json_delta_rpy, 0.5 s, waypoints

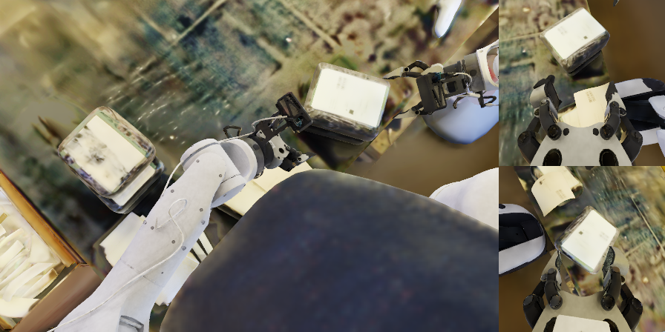R 195 -464 164, 54 63 -55, 83 -48 28, 81. L 280 -263 160, -17 -79 -59, -98 21 0, 87. Camera 175 -6 979, 16 -17 -97, -72 -69 0

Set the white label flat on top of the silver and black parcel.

{"right": {"position": {"x": -31.0, "y": 12.5, "z": 1.7}, "rotation": {"roll": -6.1, "pitch": -8.2, "yaw": 5.7}, "grip": 0.61}, "left": {"position": {"x": 11.8, "y": 69.1, "z": 2.0}, "rotation": {"roll": 0.0, "pitch": 0.2, "yaw": -1.6}, "grip": 0.73}}
